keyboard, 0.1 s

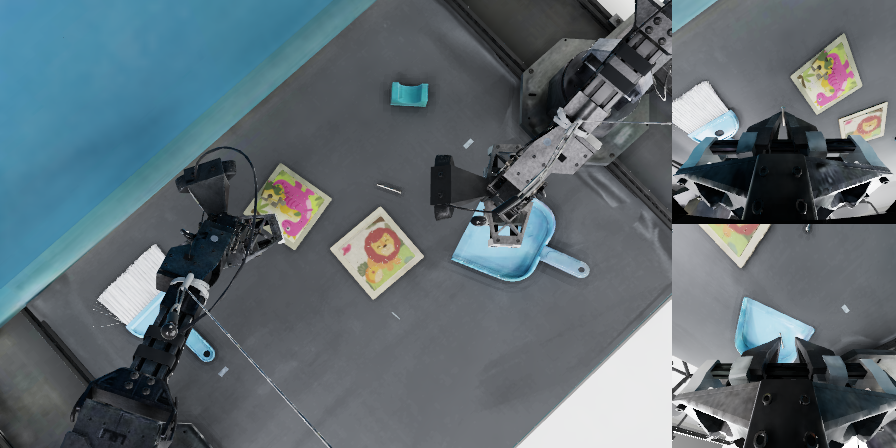R 249 1329 241, -1 100 -1, 3 1 100, 22. L -154 1344 178, 3 100 9, 95 -6 31, 2. Camera 1396, 0 99 16, 100 0 0

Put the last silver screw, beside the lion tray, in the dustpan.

R> a14 w2 e1 L> x2
